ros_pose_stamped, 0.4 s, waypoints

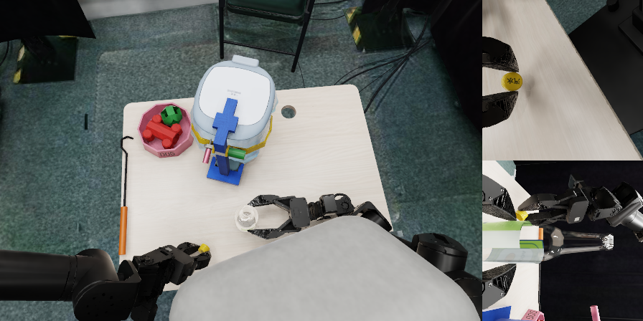R 261 3 73, 0 100 -1, 100 0 0, 61. L 189 138 33, 20 -40 -89, 55 80 -23, 27. Camera 153 33 914, 31 -3 -95, -9 -100 0
right_pose: {position: {x: 0.2612, y: 0.0030, z: 0.0729}, orientation: {x: -0.500, y: -0.502, z: -0.498, w: 0.499}}
right_gripper: {position: 0.0610}
left_pose: {position: {x: 0.1891, y: 0.1381, z: 0.0334}, orientation: {x: 0.265, y: 0.937, z: -0.168, w: 0.156}}
left_gripper: {position: 0.0269}

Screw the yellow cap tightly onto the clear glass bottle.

right_pose: {position: {x: 0.2614, y: 0.0030, z: 0.0729}, orientation: {x: -0.501, y: -0.502, z: -0.498, w: 0.499}}
right_gripper: {position: 0.0200}
left_pose: {position: {x: 0.2004, y: 0.1414, z: 0.0356}, orientation: {x: 0.176, y: 0.972, z: -0.148, w: 0.048}}
left_gripper: {position: 0.0000}
